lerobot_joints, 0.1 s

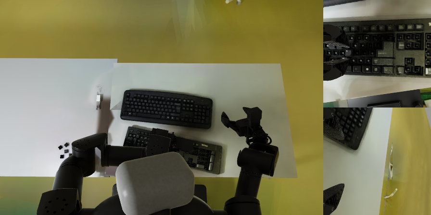R joints 7 -8 -19 -115 11 46 43, 479 -343 121, 77 21 -59, 25 -97 -2, 92. L joints -47 14 -93 -102 -37 81 -78, 305 -15 39, 0 0 -100, -98 21 0, 25. Camera 69 -24 1301, 33 1 -94, 1 -100 -1
{"right_j1.pos": 7.5, "right_j2.pos": -7.7, "right_j3.pos": -19.5, "right_j4.pos": -115.4, "right_j5.pos": 10.7, "right_j6.pos": 46.1, "right_j7.pos": 42.7, "right_grip.pos": 100, "left_j1.pos": -47.4, "left_j2.pos": 13.5, "left_j3.pos": -93.0, "left_j4.pos": -102.0, "left_j5.pos": -36.5, "left_j6.pos": 80.7, "left_j7.pos": -78.4, "left_grip.pos": 27}

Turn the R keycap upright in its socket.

{"right_j1.pos": 7.5, "right_j2.pos": -7.7, "right_j3.pos": -19.5, "right_j4.pos": -115.4, "right_j5.pos": 10.7, "right_j6.pos": 46.1, "right_j7.pos": 42.7, "right_grip.pos": 100, "left_j1.pos": -46.5, "left_j2.pos": 16.0, "left_j3.pos": -91.3, "left_j4.pos": -103.5, "left_j5.pos": -41.5, "left_j6.pos": 78.9, "left_j7.pos": -82.9, "left_grip.pos": 32}
